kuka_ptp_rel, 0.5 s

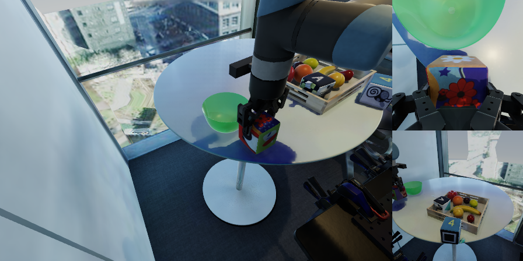R joints -165 -85 118 -123 -90 10, 418 250 99, 0 0 -100, 8 -100 0, 67. Camera 150 525 463, 66 -24 -72, -42 -90 -9

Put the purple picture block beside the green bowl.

PTP_REL {A1 -0.01, A2 2.10, A3 1.74, A4 -3.83, A5 0.00, A6 -0.01}
GRIP(26.7)
